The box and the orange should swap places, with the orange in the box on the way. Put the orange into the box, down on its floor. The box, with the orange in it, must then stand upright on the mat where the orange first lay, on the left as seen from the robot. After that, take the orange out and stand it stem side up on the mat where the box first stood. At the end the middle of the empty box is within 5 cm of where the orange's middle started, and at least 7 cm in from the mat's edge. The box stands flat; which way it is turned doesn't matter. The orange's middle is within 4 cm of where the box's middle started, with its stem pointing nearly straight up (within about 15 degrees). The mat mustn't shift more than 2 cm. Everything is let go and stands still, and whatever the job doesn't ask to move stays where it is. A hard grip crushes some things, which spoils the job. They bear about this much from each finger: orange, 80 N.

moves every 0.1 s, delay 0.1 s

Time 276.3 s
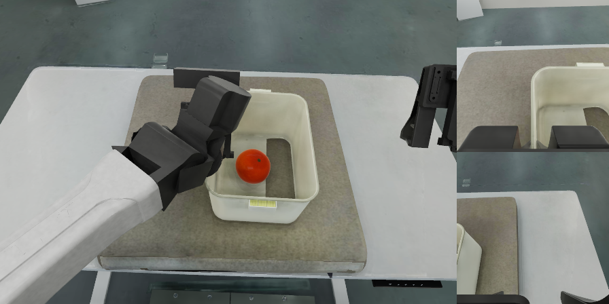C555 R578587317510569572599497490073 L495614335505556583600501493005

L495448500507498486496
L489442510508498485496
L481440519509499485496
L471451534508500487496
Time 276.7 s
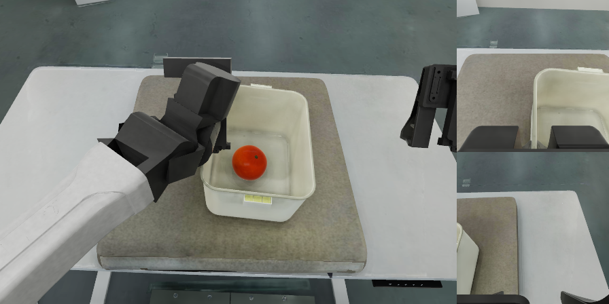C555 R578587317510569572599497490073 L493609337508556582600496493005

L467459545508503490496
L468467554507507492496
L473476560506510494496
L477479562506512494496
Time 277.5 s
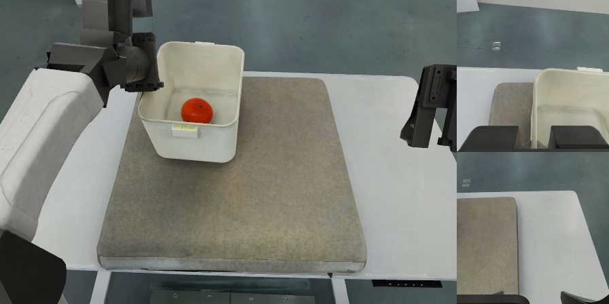C555 R578587317510569572599497490073 L463608371513558581599490491005

L481475546507511496496
L489479532504510497496
L496482521503509497496
L505484507502507496496
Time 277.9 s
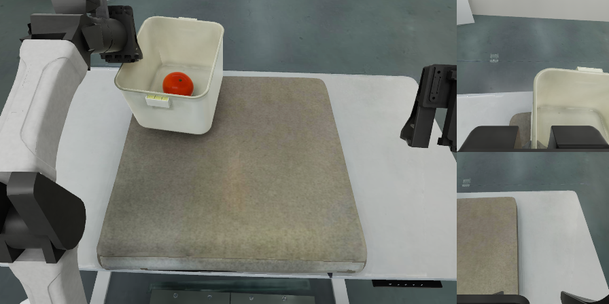C555 R578587317510569572599497490073 L453606389518554582598491485005

L510483498501505496496
L511482495502504496496
L510480497503503496496
L510480498504502496496
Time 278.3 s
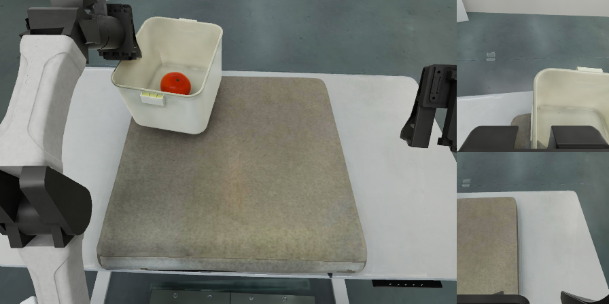C555 R578587317510569572599497490073 L452607390521556580598490481005

L509480498504502496496
L509479499504502496496
L509479499504502495496
L509479499505501495496
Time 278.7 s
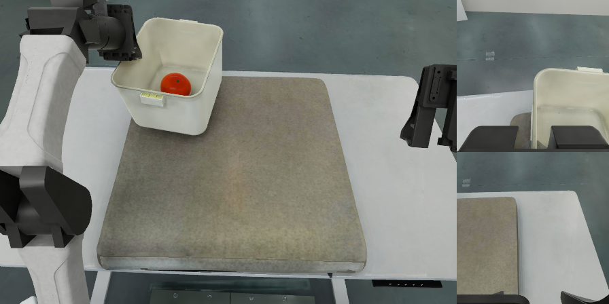C555 R578587317510569572599497490073 L452607389521556580598490481005

L509479500505501495496
L508480500504501496496
L508479500505501496496
L508479500505501496496
L508479500505501496496
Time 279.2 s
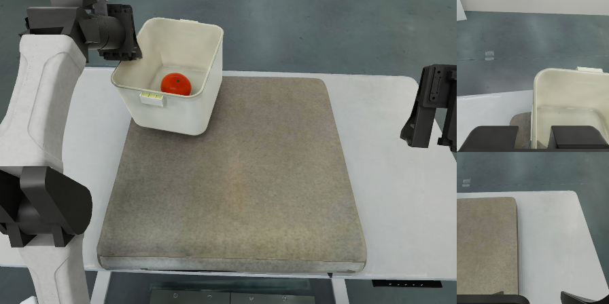C555 R578587317510569572599497490073 L453607389522556580598490481005

L508480500505501496496
L508479500505501496496
L508480500505501496496
L508479500505501496496
L508480500505501496496
L508480500505501496496
L508480500505501496496
L508480500505501496496
L508480500505501496496
L508480500505501496496
L507480500505500496496
L505481500505500497496
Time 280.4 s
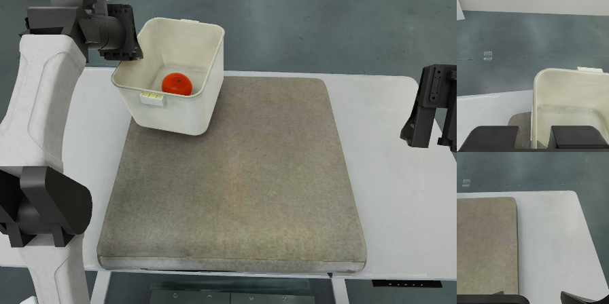C555 R578587317510569572599497490073 L453607389523556580597489480005

L504481501505500497496
L504481501505500498496
L504481501505500498496
L504481501505500498496
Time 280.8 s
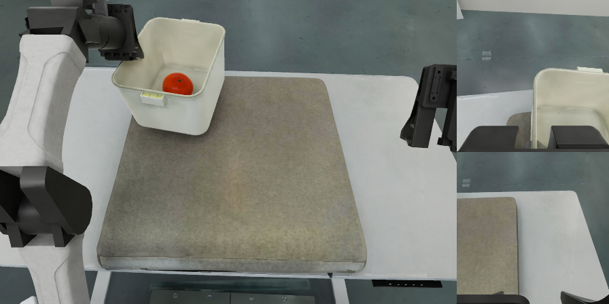C555 R578587317510569572599497490073 L454607389524556579597488480005

L503481501505499498496
L503489501504499498496
L502498501504499498496
L501505501504499498496
L501505499504499499496
L501493500507499499496
L501491502508499499496
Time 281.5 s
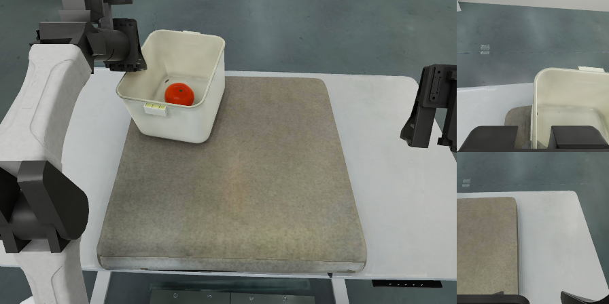C555 R578587317510569572599497490073 L454615389524558578597487480005

L501495502507499499496
L501500502505499499496
L501499502504499499526
L501499502502499499526
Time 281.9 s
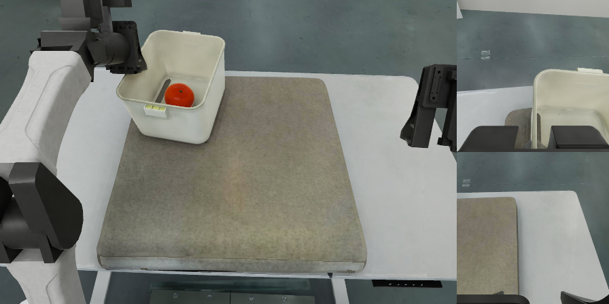C555 R578587317510569572599497490073 L454615389524554580597487479006

L501500501501499500522
L499503497
L498505496
L498506495
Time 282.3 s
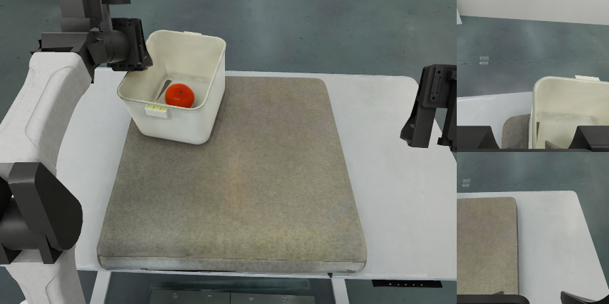C555 R578587317510569572599497490073 L455613391525551582597486479029

L498506495498499502500
L498506495498499502500
L496488489501499504500
L495471483503498507500
L495445474507498510500
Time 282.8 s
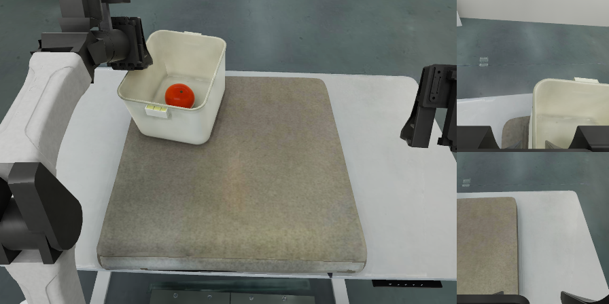C555 R578587317510569572599497490073 L455612391526549583597486478029

L494425466510498513500
L517440456503498514513
L543466447495498513513
L553520453482498513529
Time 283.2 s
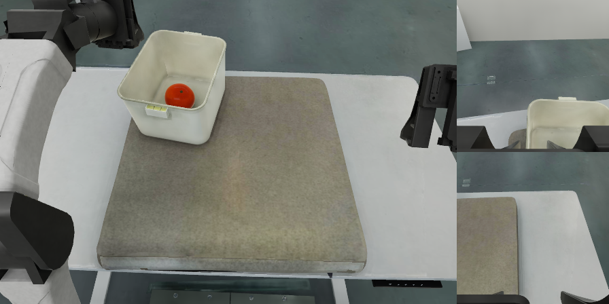C555 R578587317510569572599497490073 L457589384523538590597495478039

L548567464471497513519
L517595484467494513522
L493606499467491513507
L481597505472491512507
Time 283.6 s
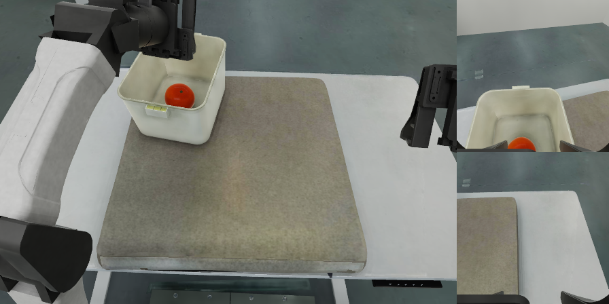C555 R578587317510569572599497490073 L478594375527550583596497471070

L482579502477493511500
L483551496484494509500
L484532494489495508500
L485525493491495507500
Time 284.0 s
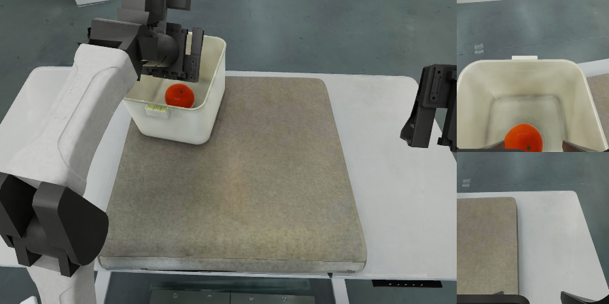C555 R578587317510569572599497490073 L477611378522563575596497474074

L485525494491495507500
L485524494491495507500
L485525493491496507500
L485525493491496507500
L485525493491496507500
L485525493491496507500
L485525493491496507500
L485525493491496507500
L487524494491496507500
L490522495492497506500
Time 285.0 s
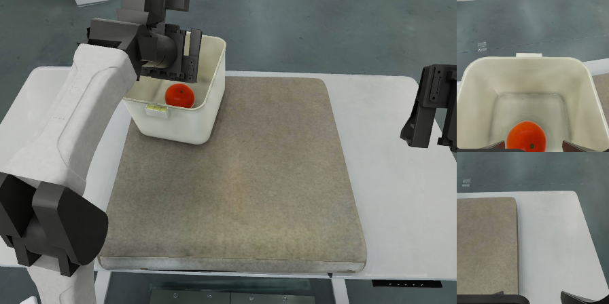C555 R578587317510569572599497490073 L475613378519565574597498476074

L495517496494499504500
L497508497497500502500
L499502498
L499502499
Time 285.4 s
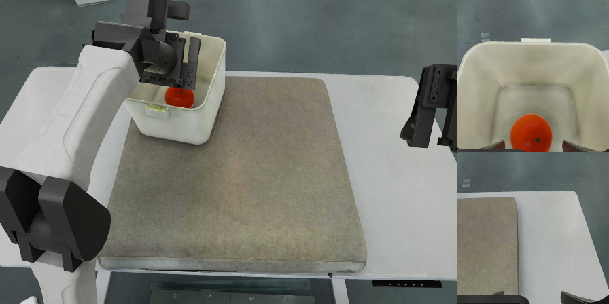C555 R578587317510569572599497490073 L474617377516569571598500478074

L499502498
L499502498
L499502498
L499502499
L499502498
L499502498
L499502498
L499502499
L499511503499503504500
L498520507499505506500
L499532510498506506500
L500544513497505506500
L501549515497504505500
L503548517498504504500
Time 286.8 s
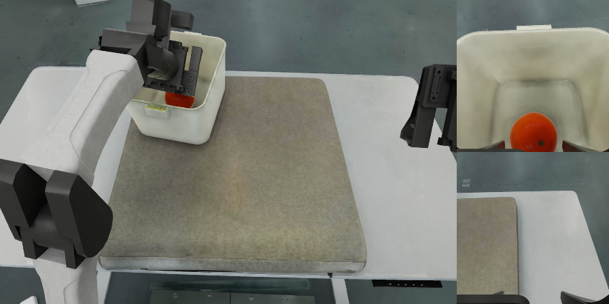C555 R578587317510569572599497490073 L473625378515572568597504475074

L503538516500503503500
L503530516501503503500
L502520514502503502500
L502515512503503502500
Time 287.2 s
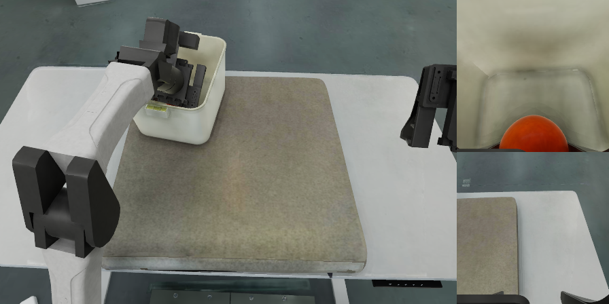C555 R578587317510569572599497490073 L473637380514576564596505473074

L502513510503503502482
L502513508502502502482
L501513506501502502487
L501513506501502502488
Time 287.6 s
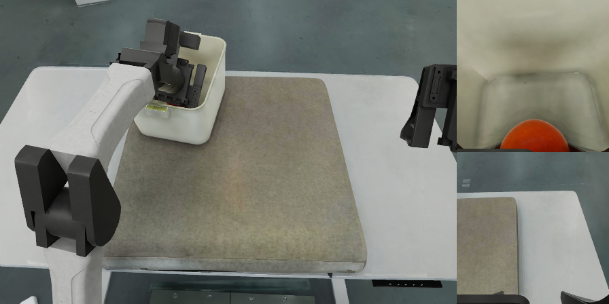C555 R578587317510569572599497490073 L473637381514575565596506472069

L501513506501502501488
L501513506
L501496502504502500490
L500478498506502500490
L499452491511502498490
L498426485515502497490
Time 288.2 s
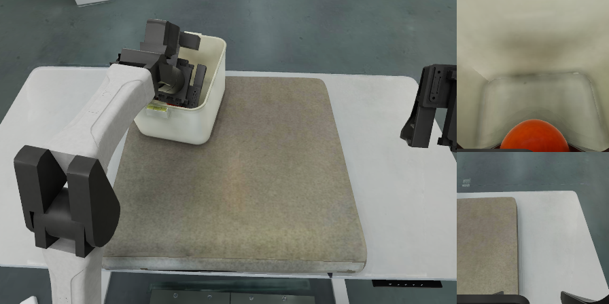C555 R578587317510569572599497490073 L473637381514574565596506472069

L497401481519502495490
L497382481523502494490
L499379477523501494490
L502383473521501494490
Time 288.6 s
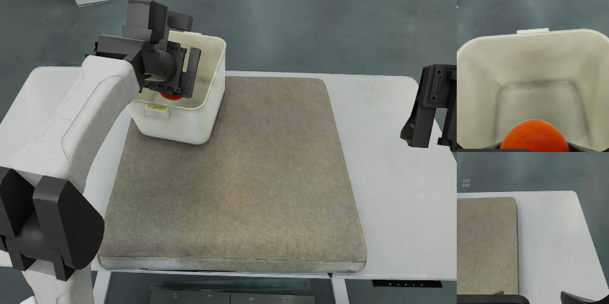C555 R578587317510569572599497490073 L472617376516566574596506473069

L523412459511496494490
L543441445500491493490
L560469434493488492490
L570486428490486491490
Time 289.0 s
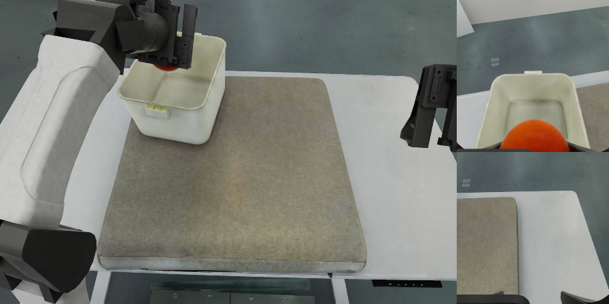C555 R578587317510569572599497490073 L478592368515556582598504479069

L562504431488482490490
L550509435487478490490
L539523445484477489490
L536536452480477489490
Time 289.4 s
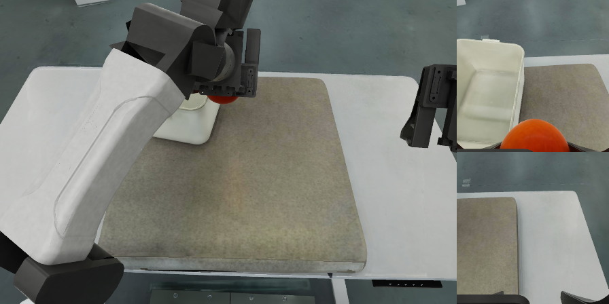C555 R578587317510569572599497490073 L502595347512566574599494489069

L534556460480478489490
L534569463481480489490
L531569468485483489490
L530550476492485485490
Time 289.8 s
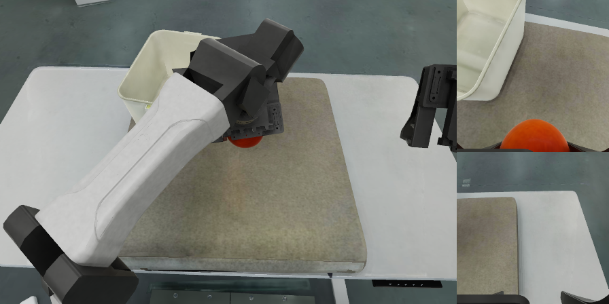C555 R578587317510569572599497490073 L511617333501582557599491511069

L528517492502488481490
L526498502507491479490
L523482505509495481490
L521476505509498484490
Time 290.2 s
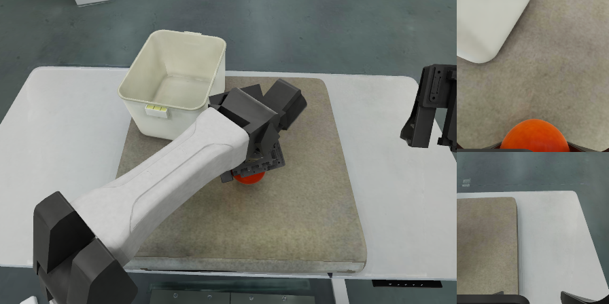C555 R578587317510569572599497490073 L513634328496587548596491525069

L519474503508500487490
L516476501506501489490
L513478499505501490490
L513478499505502491490
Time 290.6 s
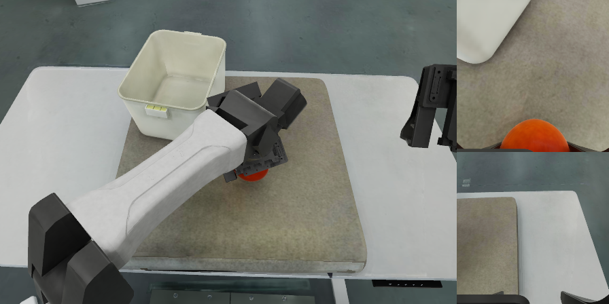C555 R578587317510569572599497490073 L515633329499586551595485527069

L512478499505502491490
L512478499505502491490
L512478499505502491490
L512478499505502491490
L512478499505502491490
L511480499505502493490
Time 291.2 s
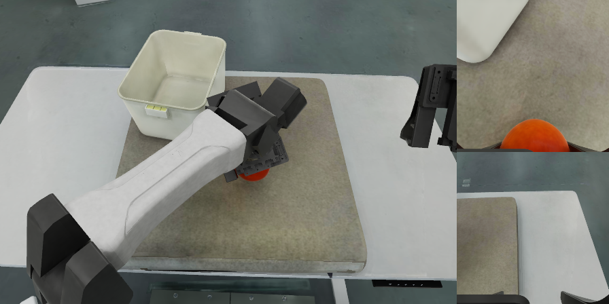C555 R578587317510569572599497490073 L516632329501586551595483527069

L508487499504501495490
L506496499
L504502498
L503504498
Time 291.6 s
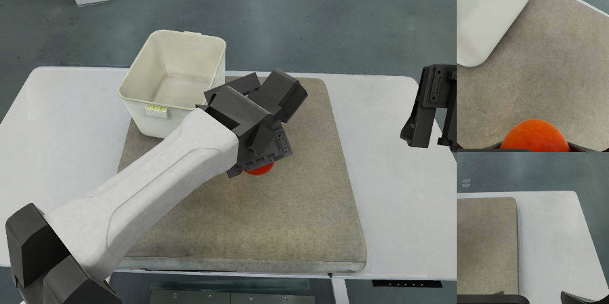C555 R578587317510569572599497490073 L517627330506583555594476525069

L502505498
L502505498
L502504497
L502504497
L502504497
L502504497
L502504497
L503503498
L502503498
L500509499499502503490
L498515500499502506490
L498520500498503506490
L498523500499503506490
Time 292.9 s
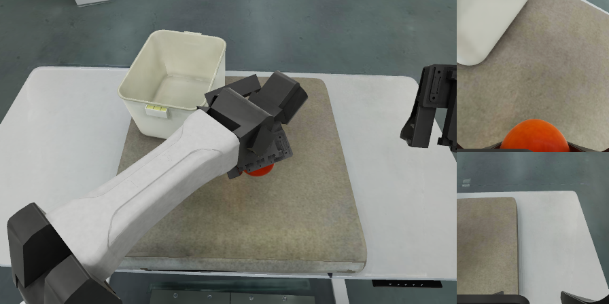C555 R578587317510569572599497490073 L518628329506583555594477525069

L499525500499502506490
L499525501499502505490
L500518502500502504514
L501513503501502504506
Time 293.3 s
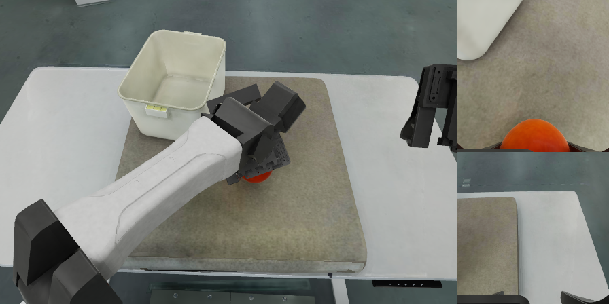C555 R578587317510569572599497490073 L517633329504584553595479525069

L500509503501502504505
L500508503501502504500
L499508502500501504500
L498508501500501504500
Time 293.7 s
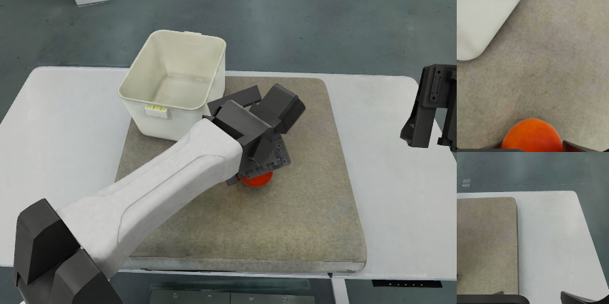C555 R578587317510569572599497490073 L518634329505584554594478525074

L498509501500501504500
L498509501500501504500
L496495499501502506500
L493482496503502507500
L491466489505502508500
L488455482506502509500
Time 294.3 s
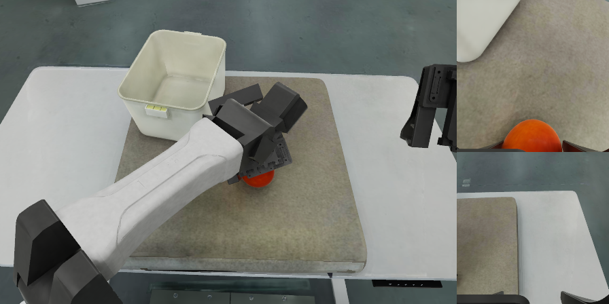C555 R578587317510569572599497490073 L518632329505583556595478524074

L485447469507502511500
L483444460507502513500
L482451458506501514500
L480461461504500514500
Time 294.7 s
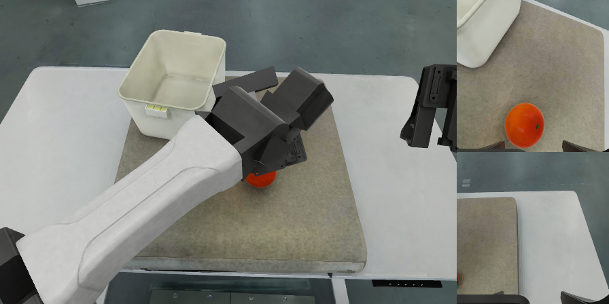C555 R578587317510569572599497490073 L520613321507577564596477517074

L477477471505497514500
L475486479507495515500
L477495488506495513500
L481499494504496511500
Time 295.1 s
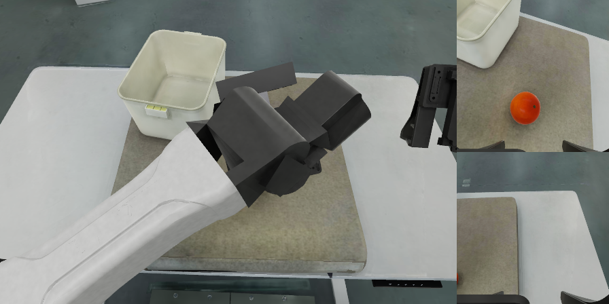C555 R578587317510569572599497490073 L519603312504572569597481514074

L483502499501496509500
L484505500500497509500
L486506499499498508500
L487506499499498508500
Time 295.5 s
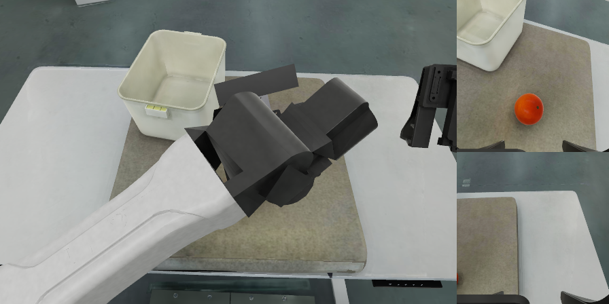C555 R578587317510569572599497490073 L518602312502570572597482515074

L488506499499498508500
L488506499499498508500
L488506499499498508500
L488506499499499508500
L488506499499499508500
L488506499499499508500
L488506499499499508500
L488506499499499508500
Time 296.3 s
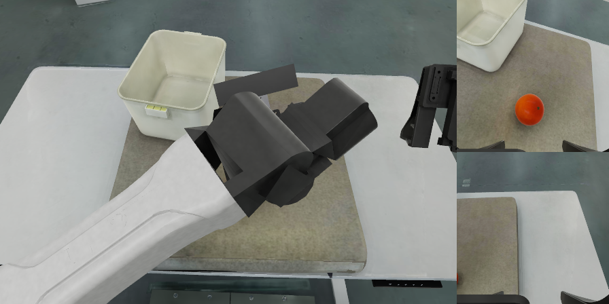C555 R578587317510569572599497490073 L518602312501569572597483516074

L490506499499499507500
L493505499499499505500
L496504499499500503500
L499504500
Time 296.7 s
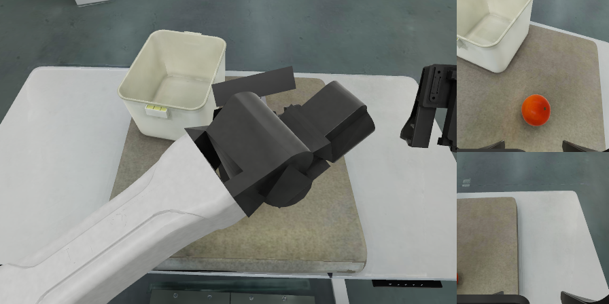C555 R578587317510569572599497490073 L515602311497570572598487517074

L499504500
L499504500
L499504500
L499504500
L499504500
L499504500
L500503500
L500502500
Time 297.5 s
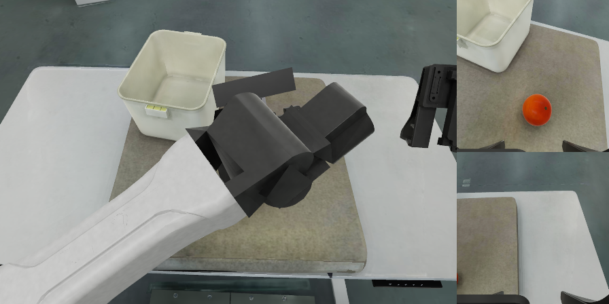C555 R578587317510569572599497490073 L515603311497570572598488517074

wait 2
L501503503499508502500
L501504506498516503500
L505505510497527502500
L510501516497535499500
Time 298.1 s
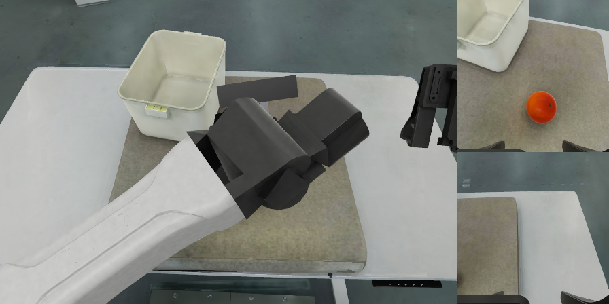C555 R578587317510569572599497490073 L513605311497572570599495509074

L515498519498541497500
L520497519499545497500
L523498517500548497500
L524499516500549498500
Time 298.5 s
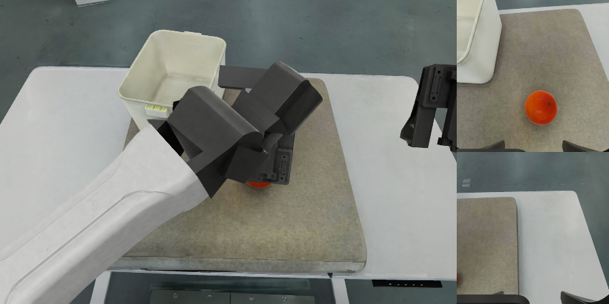C555 R578587317510569572599497490073 L512608316516577562597498477074

L522500515500550499500
L521501515501550500500
L522504517501550500500
L522507518501550501500
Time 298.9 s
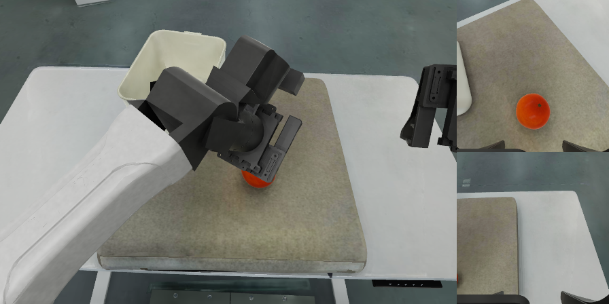C555 R578587317510569572599497490073 L513608320538579548579499439074

L519512516500549502500
L515517512499548504500
L512521508497543506500
L510525505496539507500
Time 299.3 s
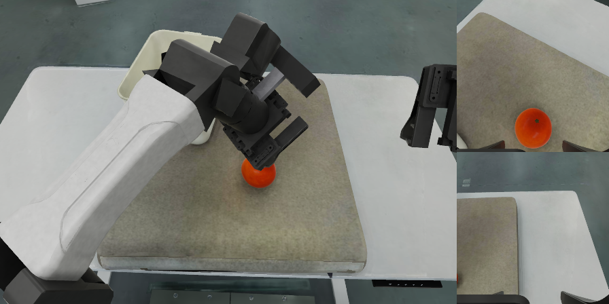C555 R578587317510569572599497490073 L517611326553580529546502411074

L508525502496531506500
L505526499495524506500
L502519497495515504500
L502512499496509502500
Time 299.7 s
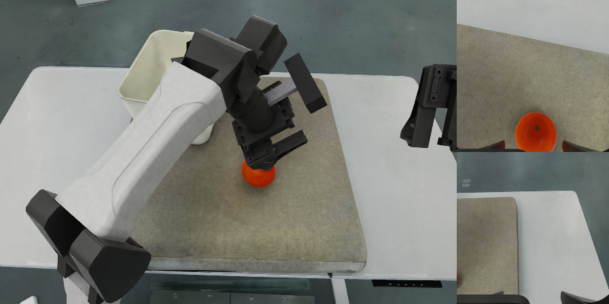C555 R578587317510569572599497490073 L519616328552584512519503402074

L503507500497505500500
L504505501498503499500
L505506502497502498500
L505507502497502498500
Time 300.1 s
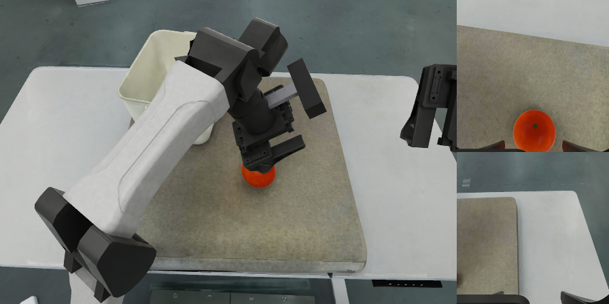C555 R578587317510569572599497490073 L519617327551585510514503401074

L505507502497502498500
L504507503497501499500
L504507503497501499500
L504507503497501499500
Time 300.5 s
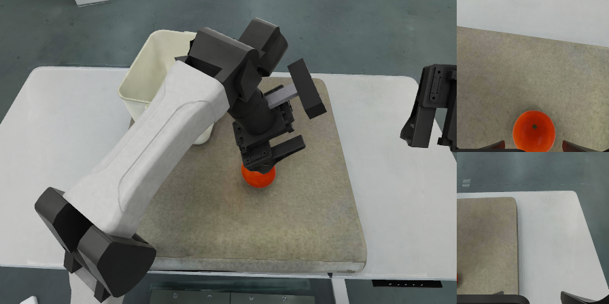C555 R578587317510569572599497490073 L519617327551585509513502401074

L505507503497501499500
L505507504498501498500
L505507504498501498500
L505507504498501498500
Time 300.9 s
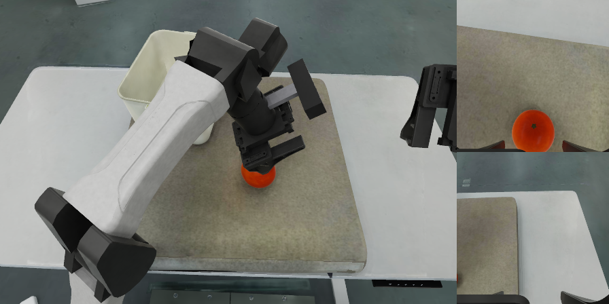C555 R578587317510569572599497490073 L519617327551585509513502401074

L505507504498501498500
L505507504497501498500
L505507504497501498500
L505507504
L504507504
L504506504
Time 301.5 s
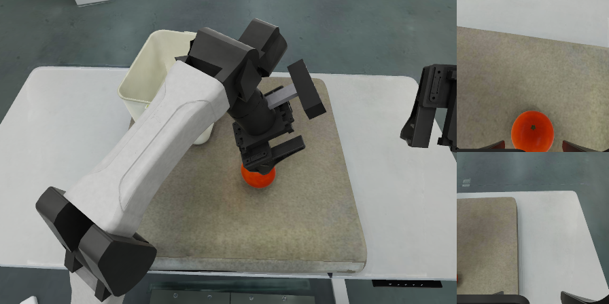C555 R578587317510569572599497490073 L519617326552585508513501401074

L504506505
L504506505
L503506505
L503506505
L504505504
L504505504
L502510503499500500500
L501515501500500500500
L501525502
L504522505503500498500
L508513511507500494500
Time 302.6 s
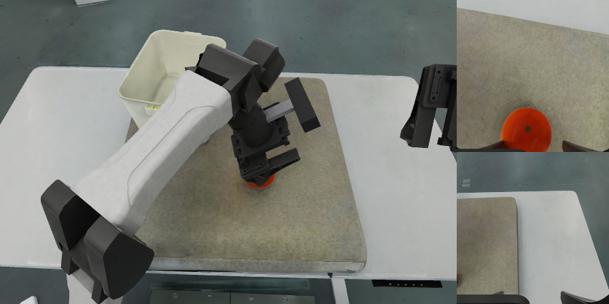C555 R578587317510569572599497490073 L517626325548588503513496401074

L509515507505500495500
L508518506504500495500
L508517504503500496500
L508509506504500495500
